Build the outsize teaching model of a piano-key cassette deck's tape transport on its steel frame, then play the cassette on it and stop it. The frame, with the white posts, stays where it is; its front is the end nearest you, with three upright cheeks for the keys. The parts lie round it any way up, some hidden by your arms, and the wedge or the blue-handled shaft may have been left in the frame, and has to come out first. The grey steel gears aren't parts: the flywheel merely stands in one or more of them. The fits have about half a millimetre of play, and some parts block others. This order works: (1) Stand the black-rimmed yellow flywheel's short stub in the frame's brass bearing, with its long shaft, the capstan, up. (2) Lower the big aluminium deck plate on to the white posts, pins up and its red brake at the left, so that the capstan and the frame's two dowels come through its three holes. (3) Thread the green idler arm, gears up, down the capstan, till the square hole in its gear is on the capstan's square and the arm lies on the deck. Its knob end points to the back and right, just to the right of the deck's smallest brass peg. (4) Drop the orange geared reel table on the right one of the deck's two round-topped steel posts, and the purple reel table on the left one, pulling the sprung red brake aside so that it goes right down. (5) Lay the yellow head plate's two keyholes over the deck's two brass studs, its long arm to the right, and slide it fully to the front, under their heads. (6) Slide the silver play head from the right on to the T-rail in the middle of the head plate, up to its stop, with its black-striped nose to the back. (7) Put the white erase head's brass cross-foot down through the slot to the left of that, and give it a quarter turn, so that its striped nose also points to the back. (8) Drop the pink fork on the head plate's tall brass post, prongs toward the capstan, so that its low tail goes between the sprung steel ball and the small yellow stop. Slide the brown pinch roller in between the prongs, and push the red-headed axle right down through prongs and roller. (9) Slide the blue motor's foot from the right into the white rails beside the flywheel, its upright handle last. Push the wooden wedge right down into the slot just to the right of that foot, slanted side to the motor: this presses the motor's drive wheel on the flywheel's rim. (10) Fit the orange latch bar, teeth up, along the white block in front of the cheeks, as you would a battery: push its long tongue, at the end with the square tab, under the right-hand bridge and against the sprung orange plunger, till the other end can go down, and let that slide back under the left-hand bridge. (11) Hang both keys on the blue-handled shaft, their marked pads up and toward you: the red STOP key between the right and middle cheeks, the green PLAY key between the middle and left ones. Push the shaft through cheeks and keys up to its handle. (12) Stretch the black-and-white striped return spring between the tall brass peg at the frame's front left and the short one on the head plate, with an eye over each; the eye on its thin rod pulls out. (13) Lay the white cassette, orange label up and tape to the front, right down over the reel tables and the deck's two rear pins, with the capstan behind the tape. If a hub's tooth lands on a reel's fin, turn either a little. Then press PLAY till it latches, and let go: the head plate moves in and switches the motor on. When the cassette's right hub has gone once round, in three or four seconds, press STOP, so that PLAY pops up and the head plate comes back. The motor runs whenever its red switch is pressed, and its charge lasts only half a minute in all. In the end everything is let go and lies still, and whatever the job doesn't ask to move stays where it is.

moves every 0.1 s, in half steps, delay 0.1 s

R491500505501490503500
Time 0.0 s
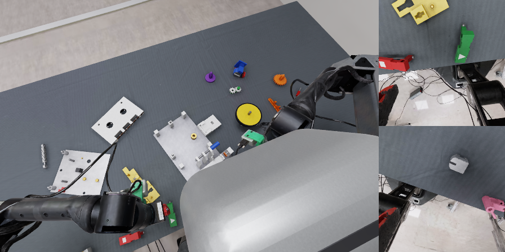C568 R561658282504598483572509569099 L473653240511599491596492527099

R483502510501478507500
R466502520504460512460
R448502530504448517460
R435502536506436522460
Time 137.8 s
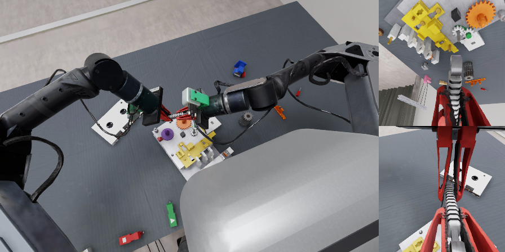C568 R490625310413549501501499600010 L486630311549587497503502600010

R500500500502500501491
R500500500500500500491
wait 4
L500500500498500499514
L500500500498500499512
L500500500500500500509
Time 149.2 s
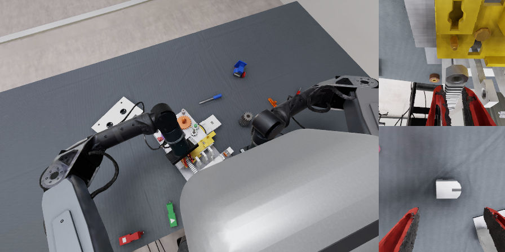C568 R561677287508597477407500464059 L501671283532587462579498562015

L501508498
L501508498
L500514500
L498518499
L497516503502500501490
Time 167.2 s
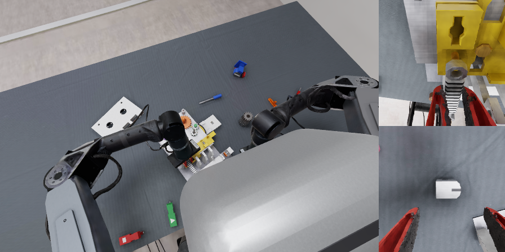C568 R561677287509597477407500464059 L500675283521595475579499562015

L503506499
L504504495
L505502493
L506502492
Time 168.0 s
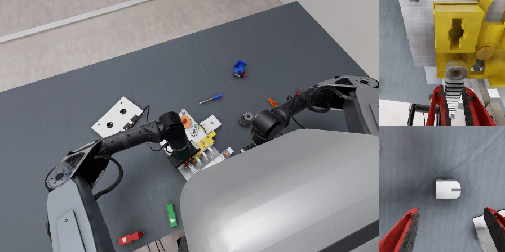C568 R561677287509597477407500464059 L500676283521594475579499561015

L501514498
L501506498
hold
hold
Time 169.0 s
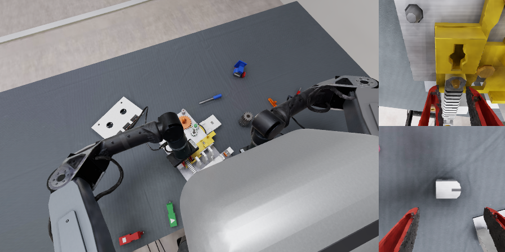C568 R561677287509597477407500464059 L499679285521595476578499562023

L506498492
L504500495
hold
hold
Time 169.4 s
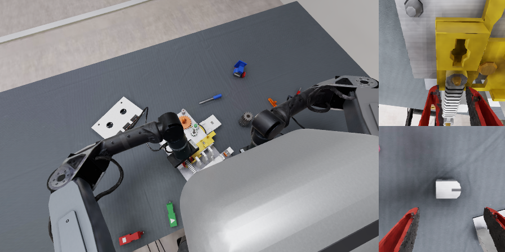C568 R561677287509597477407500464059 L499679284521594475578499563023

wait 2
R503522493500500500493 L500484500
R507544488500498500493 L497468501500502500500
R510554480 L491450507
R509552478 L484442513
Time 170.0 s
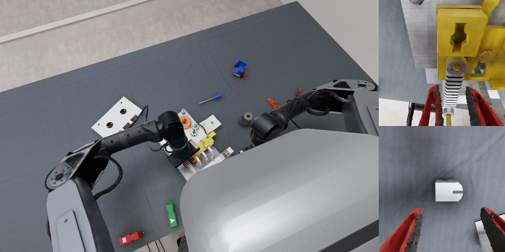C568 R562681286508597478407499464053 L500675283522594474579499562023

R508540482 L469450496503490503500
R506532485 L457460478502482505500
R504518491 L428484448501472507521
R502508494 L409502432502462510521
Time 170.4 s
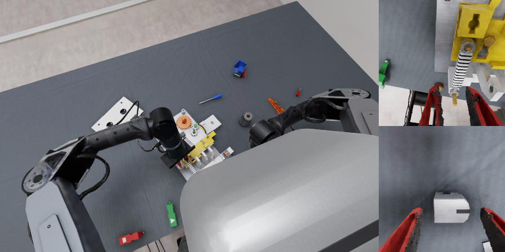C568 R563688284509597477407500464052 L494666281522595476573500568027

R501502498498500499460 L391514418504456512512
R500502500500500500460 L385518411502454512500
R500500500500500500462 L384520408501452513500
R501500498500500500468 L384520408501450513500
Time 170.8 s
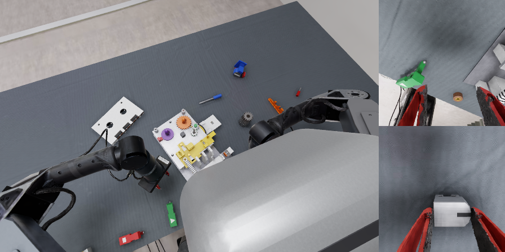C568 R563689284509597477407500464033 L476668265521597484550504587043

R501500498500500500468 L386518405501452513500
R501500498500500500467 L384516404503452514500
L386516405503450514500
L384518404501448513500
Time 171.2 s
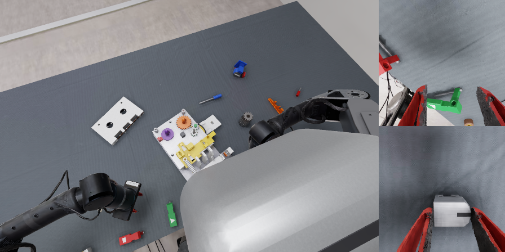C568 R563689284509597477407500464033 L455672247516598492519505598043

L385518402501448513500
L385516402500450515500
L385514398498450514500
L384516399500448515500
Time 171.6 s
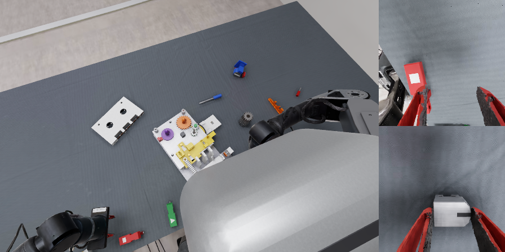C568 R563689284509597477407500464033 L434675230511599497486504599043

L387516403500450515500
L394514406498454514500
L421512430497466512500
L443512450499478508500
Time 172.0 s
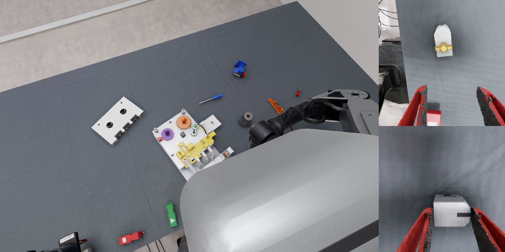C568 R563689284509597477407500464033 L415678213503600500457501590043

L472508478500490504500
L487502490
L494500498
hold
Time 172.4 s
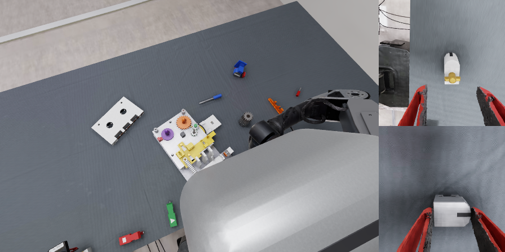C568 R563689284509597477407500464033 L411680209501600500450500587043

hold
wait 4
R500480500
R499460502
R487442510502506501490
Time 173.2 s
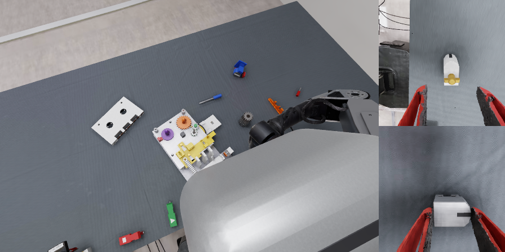C568 R563688282509597476407500464033 L410680209500600500450500587043

R473434523504510502490
R438428539503528503490
R406426549502546505490
R381424563501554507490
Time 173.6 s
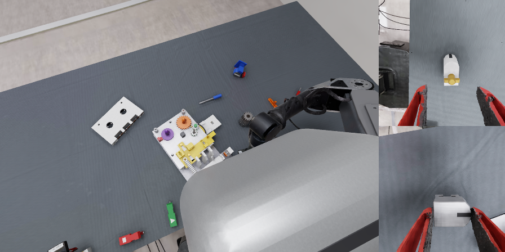C568 R558677284507596472402502479033 L410680209500600500450500587043

R373420564500558504490
R369422565502560505490
R368424562502560505490
R374444558500558504490
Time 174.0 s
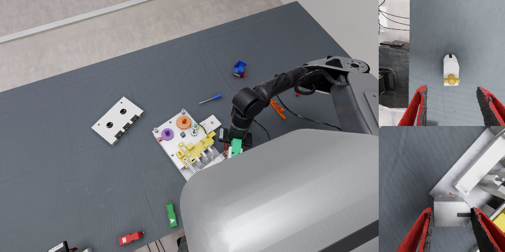C568 R536665295494595470403501523033 L410680209500600500450500587043

R379462556500554504490
R395500545500546504490
R409530536500540504490
R432542523498530504490
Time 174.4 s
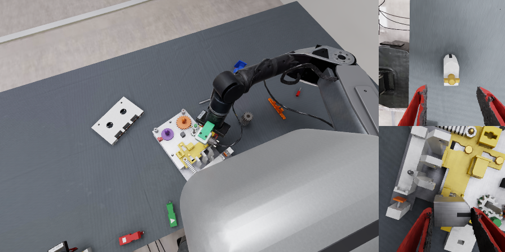C568 R515662306482595475418500558033 L410680209500600500450500587043

R450544510495522502490
R469534502497512501490
R483524499
R490510498
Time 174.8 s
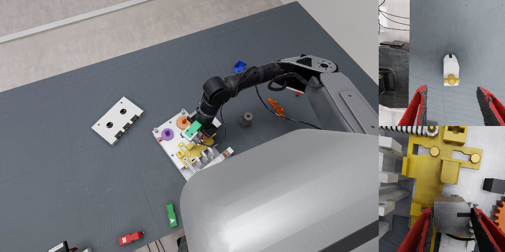C568 R507670308478595476427500568033 L410680209500600500450500587043

R493498501
R491492505
R493492506
R494492504
R494492504
R494492504
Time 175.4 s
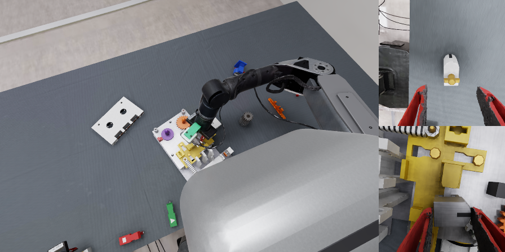C568 R507672307479595476427501568033 L410680209500600500450500587043

R497496503
R497496503
R497496501
hold
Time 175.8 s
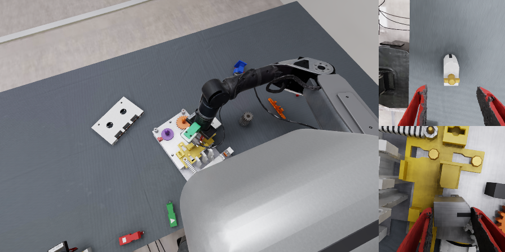C568 R507671307478595476427500568033 L410680209500600500450500587043

hold
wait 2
R497500497
R492498492499500502490
R490498492
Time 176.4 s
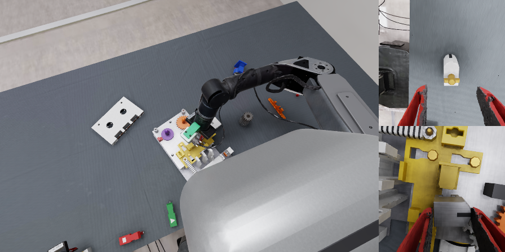C568 R506671307478594476427500568033 L410680209500600500450500587043

R490498492499498502490
R491498490
R489498489499498502490
R491502490
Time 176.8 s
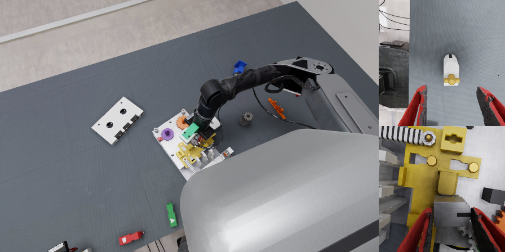C568 R505671306477594476427500568033 L410680209500600500450500587043

R495508491
R497508486496498500490
R500506478494498500490
R504506476494498500490
R506506470492498499490
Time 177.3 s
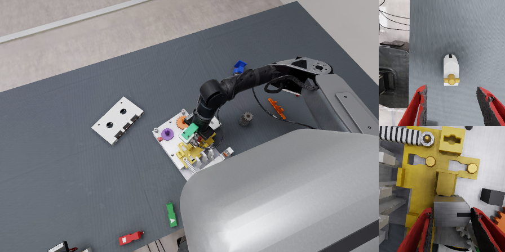C568 R505671307477594476427500568033 L410680209500600500450500587043

R503506473495502496490
R500504474498506495490
R498502473500506496490
R497502475500506496490
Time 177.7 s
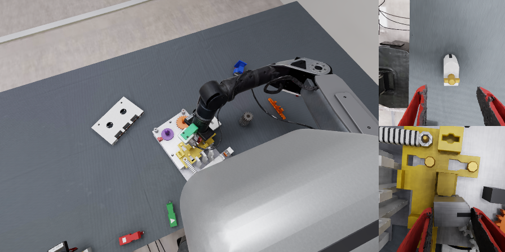C568 R505671306478595478431501572033 L410680209500600500450500587043

R494500478502506496490
R492498482503506497490
R491498485504506500490
R488496488504506500490
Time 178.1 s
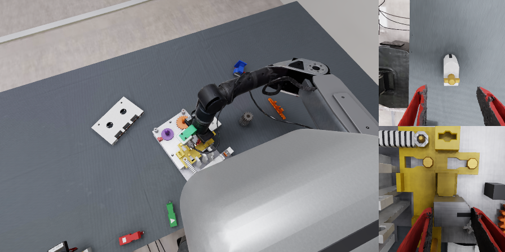C568 R505671306480596483437501577033 L410680209500600500450500587043

R488498486
R489498485
R489498485
R491498485
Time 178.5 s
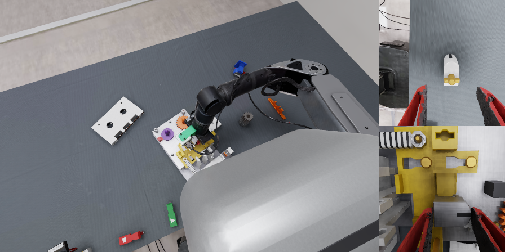C568 R505671306481597485439501579033 L410680209500600500450500587043

R491498485
R489498485
R491498485
R491498485
R492498488
R492498488
R492498488
R497500497495490507490
R503500503492482510490
R508498512489482511490
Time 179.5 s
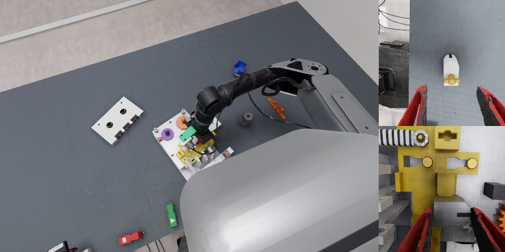C568 R505671306480597484434499575033 L410680209500600500450500587043

R516500520490482509490
R511500515494490504490
R506498511
R506498511
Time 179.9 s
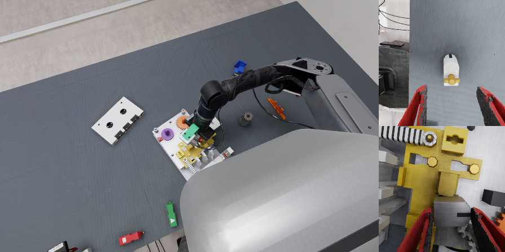C568 R505671306477594476426499567033 L410680209500600500450500587043

R507498509
R507498509
R507498509
R507498509
R507498509
R508498508
R506498507
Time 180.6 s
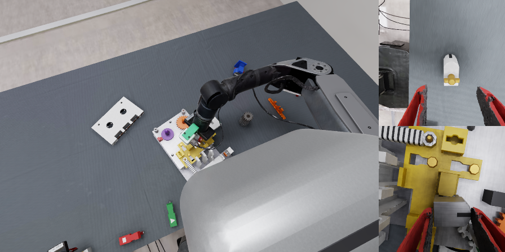C568 R505671306477594475426500568033 L410680209500600500450500587043

R504498506
R504498506
R502498505
R500498504
R503506499
R503508497
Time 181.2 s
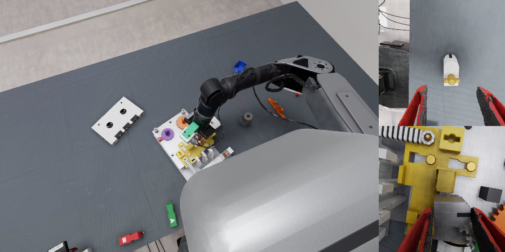C568 R505670307477595476426499568033 L410680209500600500450500587043

R502508496
R501504498
R501504498
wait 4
R495500496499500502490
R493502491
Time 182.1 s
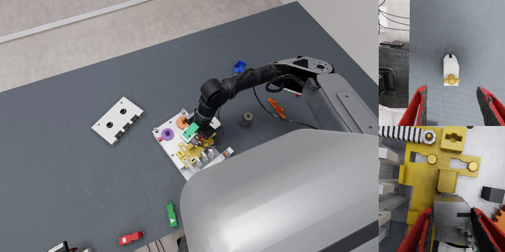C568 R505670307477594476426500568033 L410680209500600500450500587043

R492502488498500504490
R491502485
R494504489
R496508490
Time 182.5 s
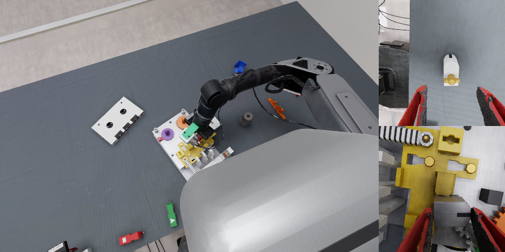C568 R504671307476594476427498568033 L410680209500600500450500587043

R501506483496498498490
R503504477494498498490
R505504472493498497490
R509504467491498496490
R507504468493502495490
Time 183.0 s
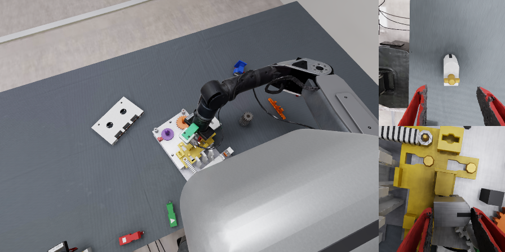C568 R505671307476594476427499568033 L410680209500600500450500587043

R501502472498508495490
R498502478500508494490
R496502479502506494490
R494500482504506495490
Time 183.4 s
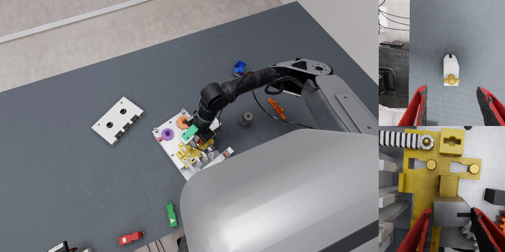C568 R505671305477595478432500573033 L410680209500600500450500587043

R495500487504508495490
R493500491504508495490
R494498493506508496490
R494498493
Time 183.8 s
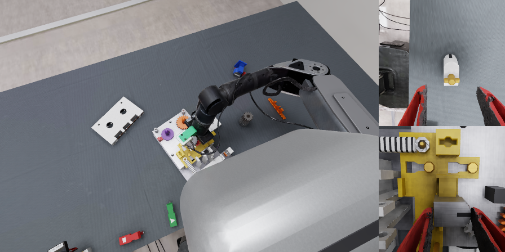C568 R504671305478596483438500578033 L410680209500600500450500587043

R496500494
R498500495
R498500495
R498500495
R498500495
R498500495
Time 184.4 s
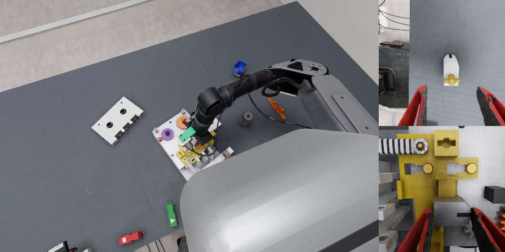C568 R504671305479596484439499579033 L410680209500600500450500587043

R498500495
hold
hold
hold
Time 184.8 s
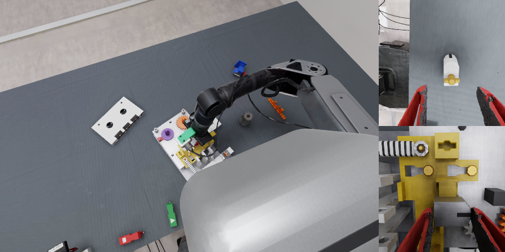C568 R504671304479596485438499579033 L410680209500600500450500587043

hold
R495500496
R490500492
R486500488
R483500489
R485498489
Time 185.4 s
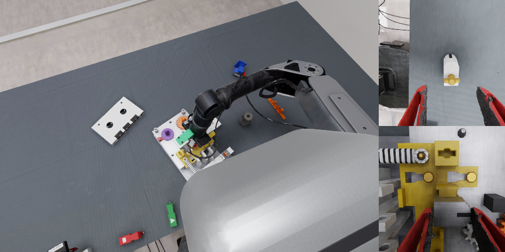C568 R502671303478596485438498579033 L410680209500600500450500587043

R486498488
R490500492
R493500495
R495498496
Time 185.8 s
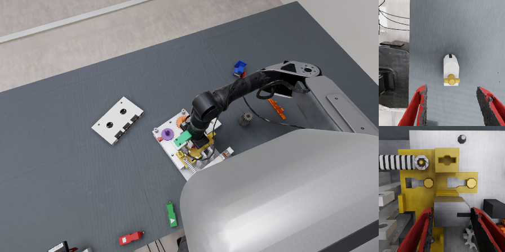C568 R501671302479597486438498579033 L410680209500600500450500587043

R495500496
R493500495
R495498496
R495498496
R495500496
R495500496
R495498496
R497500497
R498500499
R498500499500500500514
R498500499500500500514
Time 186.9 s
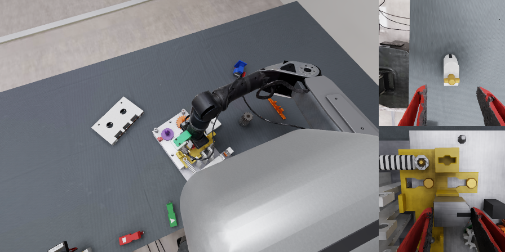C568 R501671302480597485439499579034 L410680209500600500450500587043

R498500499500498500512
R509502510
R511502515
R510502513
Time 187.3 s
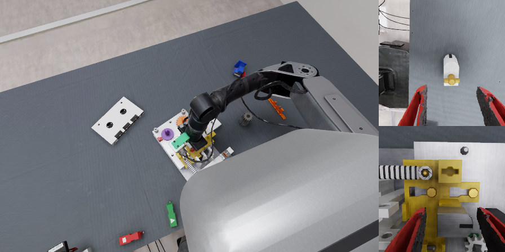C568 R499671299479596484437499578046 L410680209500600500450500587043

R506500511
R505500509
R504500506
hold
hold
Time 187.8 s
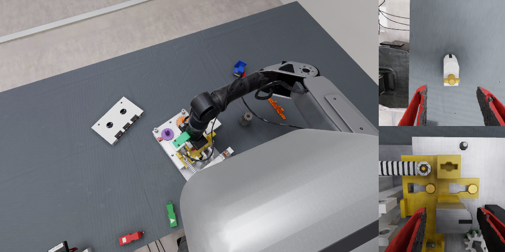C568 R500671300479597484438499578046 L410680209500600500450500587043

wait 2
L500522500500498500492
L500544500498494499492
L504554502499496497495
L508552508
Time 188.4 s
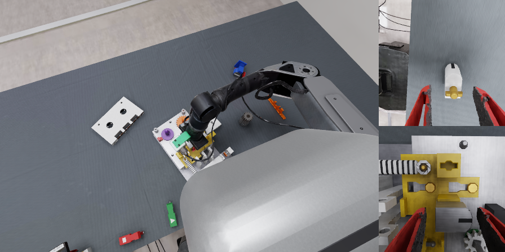C568 R500671301479597484438499578046 L409684207499600499447501585036

L507540505
L507530505
L507518505
L505508504
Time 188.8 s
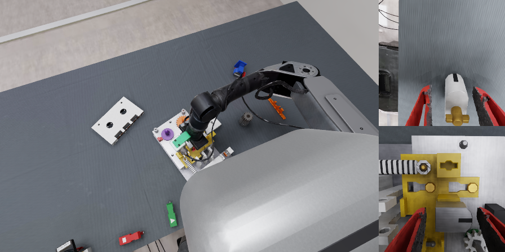C568 R500671301479597484438499578046 L410691208500600499448501585036

L505504504500500500464
L504502506500500500464
L505502504501502498478
L505502504501502498483
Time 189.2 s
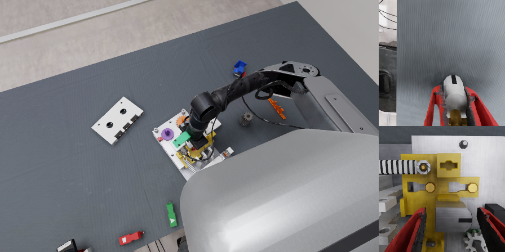C568 R500671301479597484438499578046 L409692208500600499447501585018

L505502504500502500483
L503502503500500500483
L505502504
L504502502
L506502502
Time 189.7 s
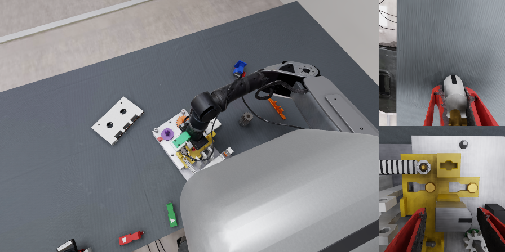C568 R500671301479597484438499578046 L409692208500600499447501585018

L506502502
L503502503
L504502502
L504502502
L506502502
R506486507 L505488504
R510472513503502499500 L504474506502502501490
R512456518 L516466528509510504490
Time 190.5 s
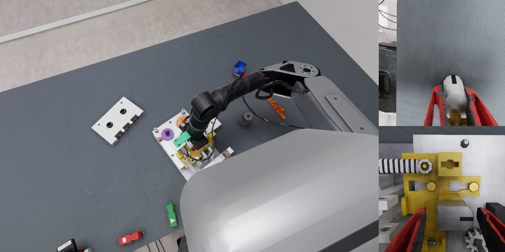C568 R501670301480597484438500578046 L410691208500600499447501585018

R511444515500504500500 L531464545517518505490
R504450512490520494500 L552458572526528506490
R495460511484536487500 L565452588529534508490
R482466506474554480507 L573450600534538508490
